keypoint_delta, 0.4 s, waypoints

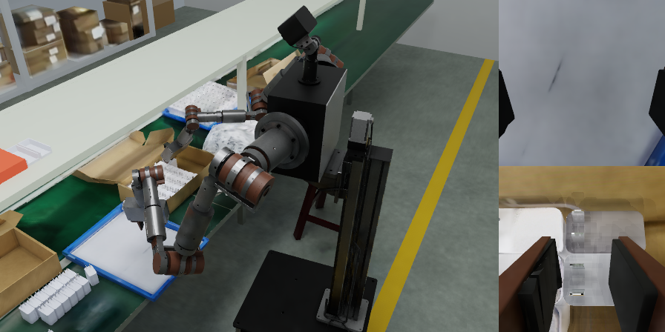R -380 1202 1819, -49 81 31, 53 -1 85, 25. L -360 1150 1286, 2 97 26, 100 0 -10, 70. Base. Camera 1286, 0 56 83, 100 0 0

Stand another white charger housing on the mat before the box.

R499499499513500520486500478 L500500500495500500504500499 B500500500
